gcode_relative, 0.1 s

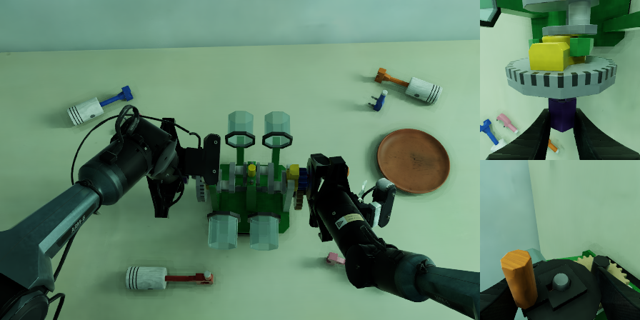R 342 -123 115, 84 21 -50, -52 4 -85, 74. L 347 134 128, 24 -1 -97, -97 6 -24, 25. Camera 18 12 855, 44 0 -90, -2 -100 -1

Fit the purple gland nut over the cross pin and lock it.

T1 G91 G1 X0.0 Y1.5 Z0.2 A0.0 B0.0 C0.0 S33.2
T2 G91 G1 X0.0 Y0.0 Z0.0 A0.0 B0.0 C0.0 S0.0
